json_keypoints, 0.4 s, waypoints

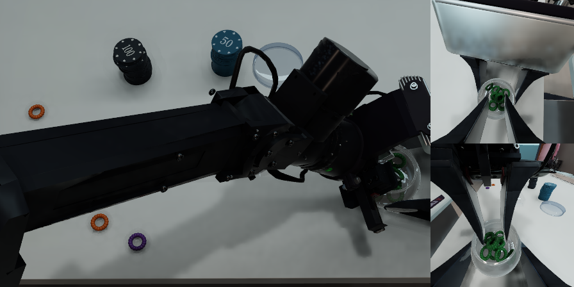R 291 -156 24, 1 94 -35, 100 -1 0, 74. L 289 -144 56, 12 -66 -74, -98 -20 1, 27. Camera 5 3 685, 45 6 -89, 0 -100 -7
{"right": {"points": [290.5, -268.4, 67.0, 244.4, -155.9, 24.4, 337.9, -156.4, 24.5]}, "left": {"points": [273.7, -65.4, 144.7, 265.5, -149.0, 55.8, 311.9, -139.7, 55.4]}}

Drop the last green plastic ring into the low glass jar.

{"right": {"points": [290.9, -268.9, 66.8, 237.6, -156.3, 24.6, 345.2, -157.0, 24.3]}, "left": {"points": [271.7, -57.1, 159.3, 264.9, -140.6, 70.4, 309.8, -131.4, 70.1]}}
